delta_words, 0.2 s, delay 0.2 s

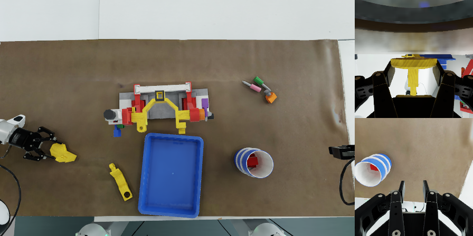R 457 550 -26, 0 100 -1, 100 0 10, 36. L -522 835 -41, 85 38 -38, 41 0 91, 64. Camera 858, 0 99 12, 100 0 0

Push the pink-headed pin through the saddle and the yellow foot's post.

R right 0 open 1 L right 8 up 60 near 10 tipaway 2 cw 1 close 40
